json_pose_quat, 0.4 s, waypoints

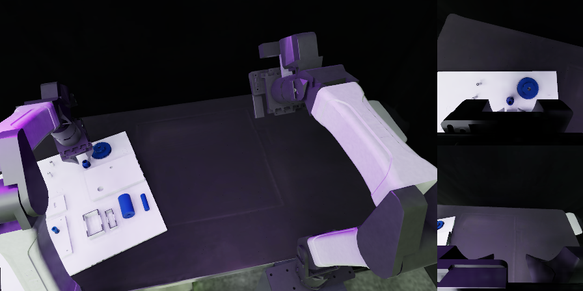R 336 -249 222, 74 1 -67, 0 -100 -1, 73. L 440 258 54, 41 10 -91, 22 -98 -1, 30. Camera -131 8 719, 61 -16 -78, -25 -97 0
{"right": {"position": [0.336, -0.249, 0.222], "rotation": [0.005, -0.915, 0.001, -0.404], "gripper": 0.073}, "left": {"position": [0.440, 0.258, 0.054], "rotation": [0.028, -0.971, -0.107, -0.212], "gripper": 0.030}}

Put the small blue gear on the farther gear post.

{"left": {"position": [0.451, 0.262, 0.033], "rotation": [0.027, -0.970, -0.107, -0.214]}}
